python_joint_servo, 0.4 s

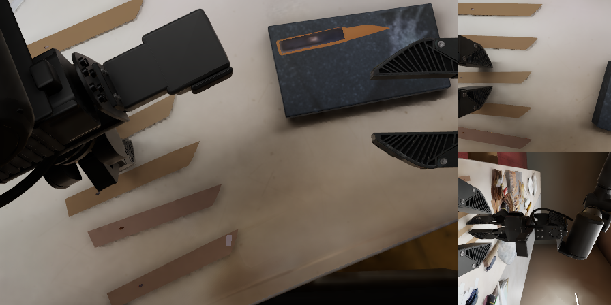R joints -42 -51 92 -77 -60 -48 49, 353 -51 156, 0 100 0, 100 0 0, 39. L joints -81 40 -108 -106 88 68 16, 339 173 16, 1 0 -100, -90 -43 -1, 27. Camera 302 21 708, 3 7 -100, -1 -100 -7
right.servo_j([-0.732, -0.891, 1.605, -1.345, -1.049, -0.838, 0.861])
right.gripper.move(0.039)
left.servo_j([-1.418, 0.705, -1.878, -1.858, 1.538, 1.195, 0.286])
left.gripper.move(0.027)

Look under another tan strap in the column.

right.gripper.move(0.040)
left.servo_j([-1.414, 0.702, -1.881, -1.851, 1.530, 1.191, 0.280])
left.gripper.move(0.026)
